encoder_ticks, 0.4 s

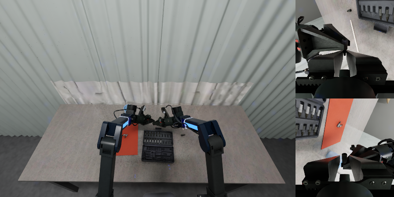R joints 14 128 82 -4 -52 21, 454 0 181, 17 87 -47, -30 50 81, 21. L joints -11 130 88 -10 54 -20, 472 11 186, 16 -87 -47, 28 50 -82, 7. Camera -56 67 1016, 67 -2 -74, -3 -100 0
2210,3507,2979,2000,1451,2288,21,1922,3526,3053,1935,2665,1826,7

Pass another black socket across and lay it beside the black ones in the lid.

2154,3473,2974,1905,1418,2212,22,1892,3546,3097,1845,2561,1850,0
